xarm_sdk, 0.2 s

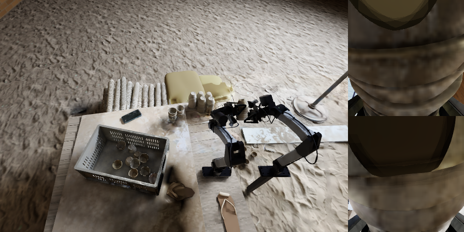R 215 74 343, -27 94 -21, 74 6 -67, 69. L 272 99 415, 29 -94 14, 77 14 -63, 69. Camera -426 542 1255, 59 -2 -81, -2 -100 2
right.set_servo_cartesian([215.2, 74.3, 342.6, -107.0, -45.1, 28.2])
right.set_gripper_position(598)
left.set_servo_cartesian([272.2, 98.9, 415.1, -77.0, 50.0, -152.7])
left.set_gripper_position(596)

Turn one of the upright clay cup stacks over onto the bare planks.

right.set_servo_cartesian([236.3, 78.6, 341.7, -116.1, -61.8, 36.6])
right.set_gripper_position(569)
left.set_servo_cartesian([274.6, 98.2, 421.1, -71.8, 63.9, -147.3])
left.set_gripper_position(578)
